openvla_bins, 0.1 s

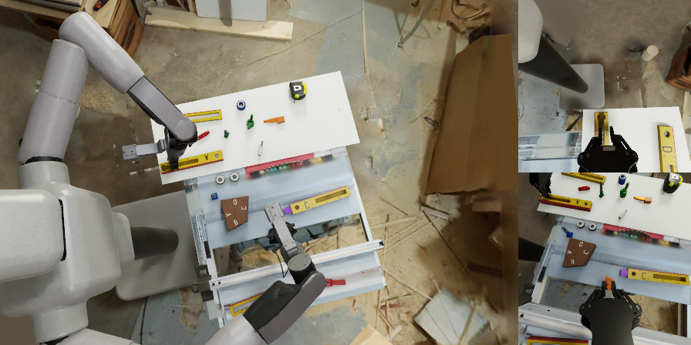R 56 165 1026, -19 -28 94, 92 -38 7, 14. L -304 -36 1132, -33 25 91, -23 -96 18, 17. Camera 1135, 0 -19 -98

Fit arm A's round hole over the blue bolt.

128 128 128 128 128 128 0 127 128 129 128 128 128 62
